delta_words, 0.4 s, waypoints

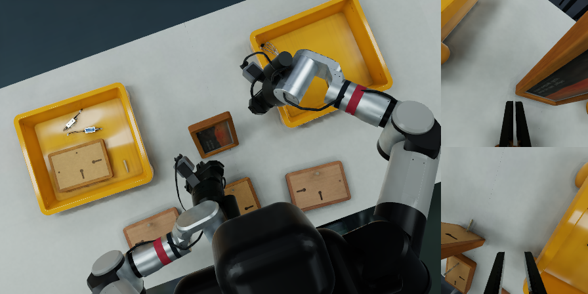R 106 1204 188, -26 96 -8, 72 26 64, 25. L -64 1241 4, -16 80 58, 74 -29 61, 0. Camera 1294, -1 100 5, 100 1 0

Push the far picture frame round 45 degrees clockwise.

R right 0 tipaway 0 open 1 L right 17 down 27 away 6 tipaway 2 cw 3 tipleft 3
